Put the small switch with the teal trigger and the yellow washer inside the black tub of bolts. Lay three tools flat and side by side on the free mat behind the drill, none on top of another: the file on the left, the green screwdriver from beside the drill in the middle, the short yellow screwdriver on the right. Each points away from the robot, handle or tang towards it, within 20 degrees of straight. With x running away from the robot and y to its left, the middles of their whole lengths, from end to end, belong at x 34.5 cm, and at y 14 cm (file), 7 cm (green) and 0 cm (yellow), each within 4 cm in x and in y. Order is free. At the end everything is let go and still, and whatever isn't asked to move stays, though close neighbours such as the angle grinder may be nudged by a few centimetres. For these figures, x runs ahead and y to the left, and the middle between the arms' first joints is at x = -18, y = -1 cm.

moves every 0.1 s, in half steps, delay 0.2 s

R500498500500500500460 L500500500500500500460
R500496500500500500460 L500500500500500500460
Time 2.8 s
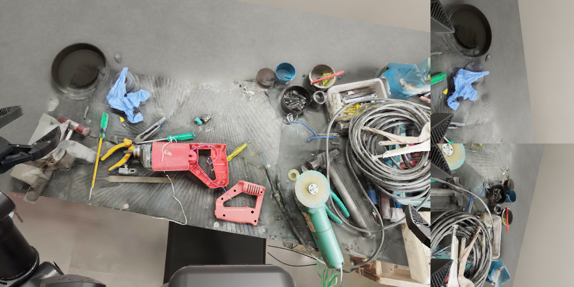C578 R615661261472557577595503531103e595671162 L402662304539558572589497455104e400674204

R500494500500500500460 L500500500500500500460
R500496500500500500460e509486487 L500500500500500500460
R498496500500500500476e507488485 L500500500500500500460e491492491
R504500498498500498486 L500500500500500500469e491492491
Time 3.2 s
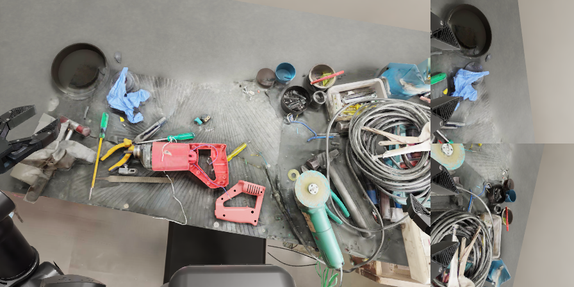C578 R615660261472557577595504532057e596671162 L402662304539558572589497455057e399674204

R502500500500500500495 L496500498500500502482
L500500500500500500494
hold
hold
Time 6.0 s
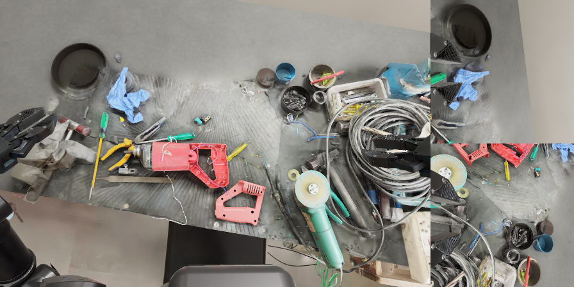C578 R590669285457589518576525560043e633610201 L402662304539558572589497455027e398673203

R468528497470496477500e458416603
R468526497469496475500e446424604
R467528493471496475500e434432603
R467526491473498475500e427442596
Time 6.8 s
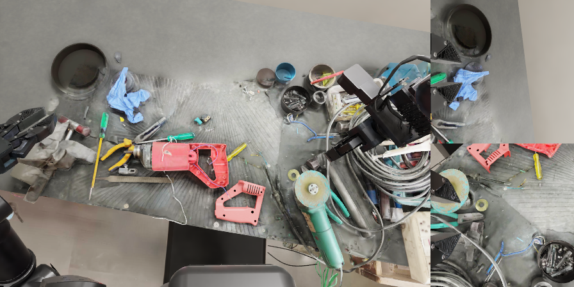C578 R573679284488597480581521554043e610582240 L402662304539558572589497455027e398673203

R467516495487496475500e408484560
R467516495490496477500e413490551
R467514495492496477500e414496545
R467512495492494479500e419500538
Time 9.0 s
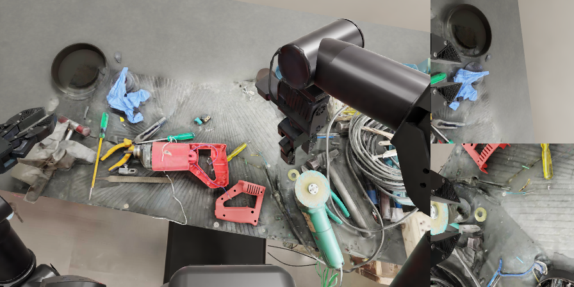C578 R558694282524592470581498559043e574583262 L402662304539558572589497455027e398673203

R510570445494502501500e533544505
R502516482
R502502496
R502502496
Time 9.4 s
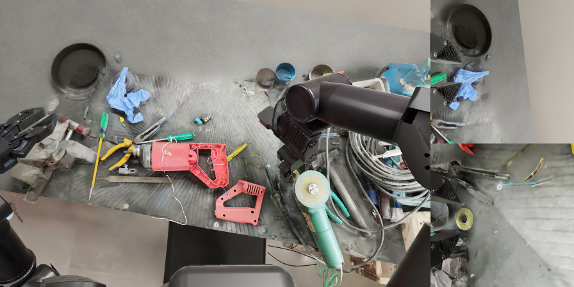C578 R561712272524592468581499558043e582594265 L402662304539558572589497455027e398673203

R504502496
R504500496
R504500496
R504500498
R502500498
R504502498
R504504498
R504506498
R504504498
R504504500
R504506500e510516501
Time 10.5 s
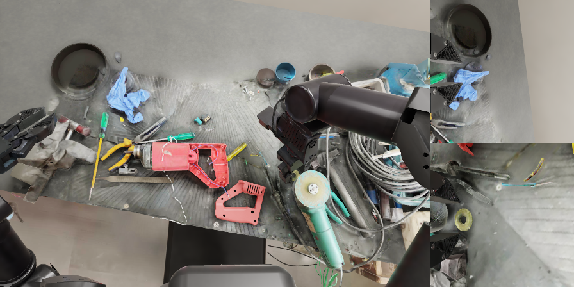C578 R561713271524591467581500558043e582594265 L402662304539558572589497455027e398673203

R504506500e512518501
R502504500
R500502498
R500504500
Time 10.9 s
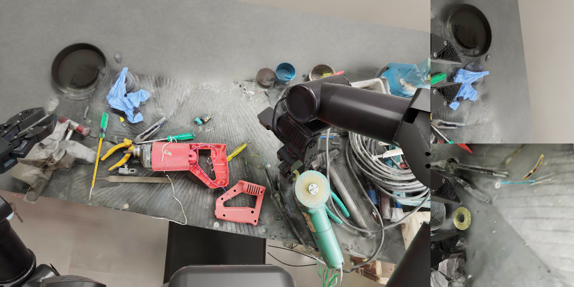C578 R561714272524591467581499558043e583596265 L402662304539558572589497455027e398673203

R502504498
R502504498
R502504498
R502506498
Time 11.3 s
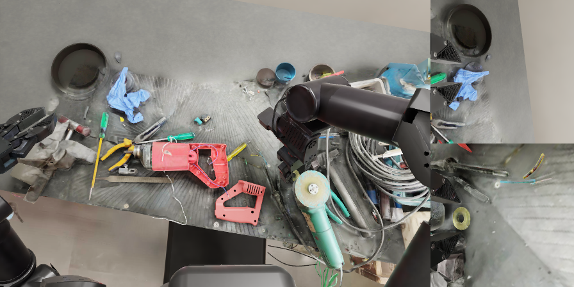C578 R562714272524591467581500558043e583597265 L402662304539558572589497455027e398673203

R502504498
R502504498
R504504496
R504502498e512508497
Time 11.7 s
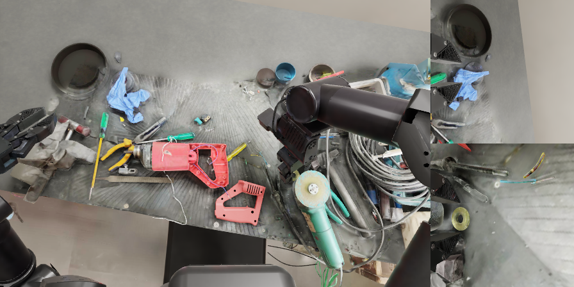C578 R562715271524591467581500558043e584597265 L402662304539558572589497455027e398673203

R504502498e512510499
R504504496
R504502496
R506502495
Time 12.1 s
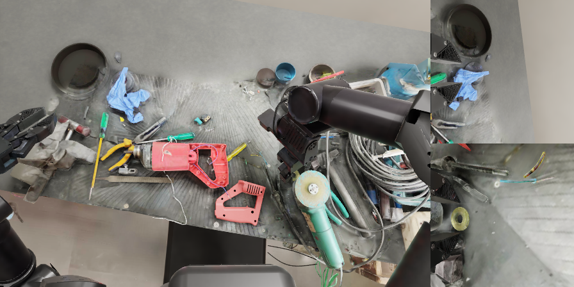C578 R562716271524591467581500558043e585598265 L402662304539558572589497455027e398673203

R505504493
R505504493
R507504493
R507504493
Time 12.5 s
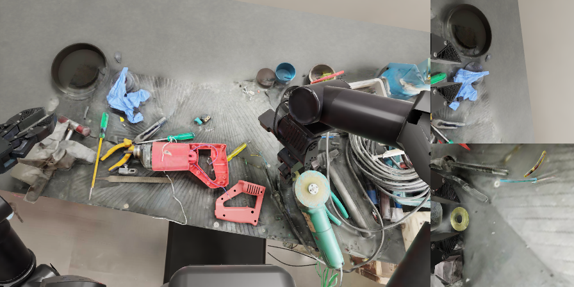C578 R562716271524592468581500558043e586599265 L402662304539558572589497455027e398673203

R507504493
R507504491
R507504491
R507504491
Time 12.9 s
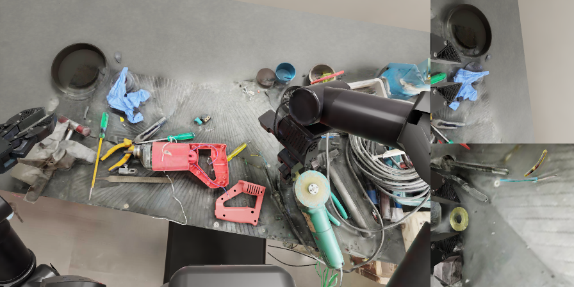C578 R562716271523592468581500558043e586599264 L402662304539558572589497455027e398673203

R500500500500500500500
hold
R500498500
R500498502
hold
R500498500500500500482
R500498500500500500482
R500498502500500500486
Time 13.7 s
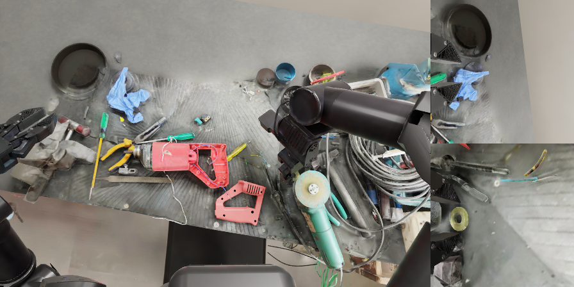C578 R562716271523592468582500558039e586599264 L402662304539558572589497455027e398673203

R504500502500500498491
R504500502500500498491
R502500502500500500491
R492456517
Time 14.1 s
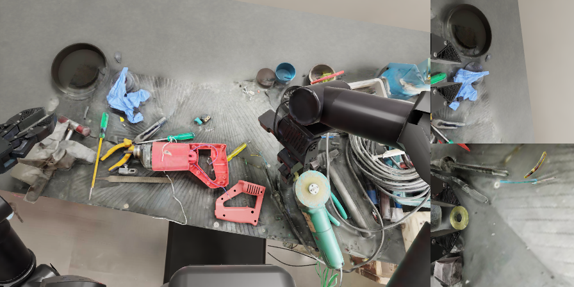C578 R562716270523592467582500558033e585598264 L402662304539558572589497455027e398673203

R481414532
R476408539
R474428541
R475436533
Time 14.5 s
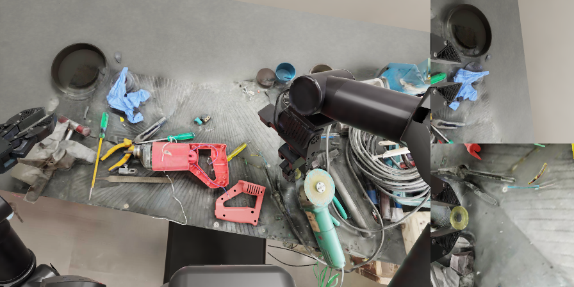C578 R560704274524591466581500558033e583593264 L402662304539558572589497455027e398673203

R475436533
R482460524
R489486513
R492498505
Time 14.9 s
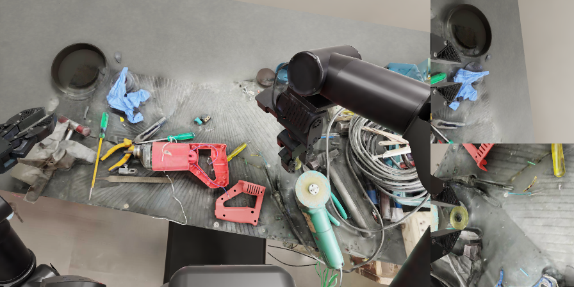C578 R557693278524591467581500558033e579587263 L402662304539558572589497455027e398673203

R492498505
R492498505
R492498503
R494498503
R494498503
R496500502
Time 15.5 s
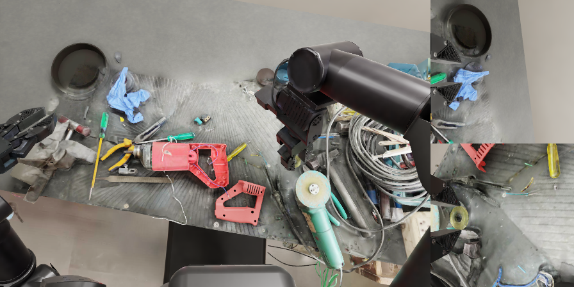C578 R557693279524591467581500558033e578587263 L402662304539558572589497455027e398673203

hold
hold
hold
R500500502e500498500
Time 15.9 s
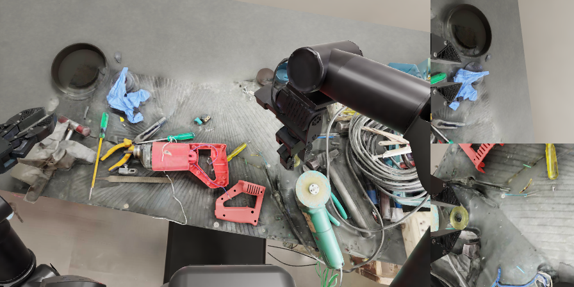C578 R556693279523592467581500558033e578587263 L402662304539558572589497455027e398673203

R503504510504498500490e500500500
R506510521506496501490e500502500
R505514530506496503490e500506502
R506518540508496503490e500510504
R507522548511494505490e502512504
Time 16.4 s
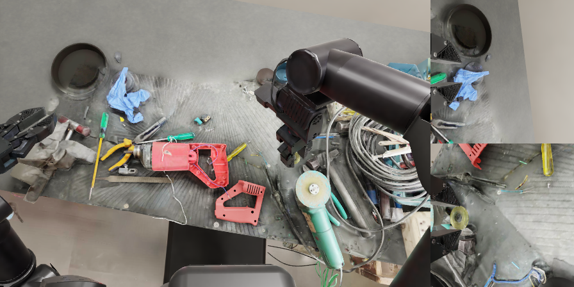C578 R557695283523593471580498560033e578587263 L402662304539558572589497455027e398673203

R505522554513492507490e502512504
R506522560513490507490e502514504
R506520564511488507490e501516506
R505516566511488507490e501518506
